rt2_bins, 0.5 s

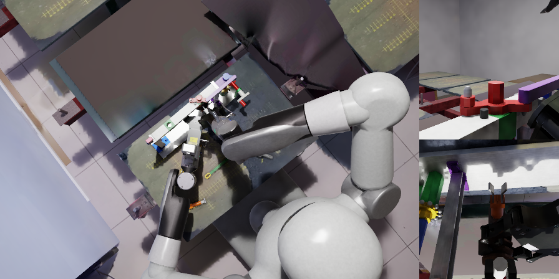R 469 -42 179, 48 -4 -88, 7 100 0, 12. L 511 -40 132, 66 -76 2, -76 -65 3, 38. Camera 329 67 1302, 6 -5 -100, -63 -77 0

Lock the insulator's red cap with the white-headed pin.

0 134 128 128 128 119 126 255 128 127 129 128 128 128 156
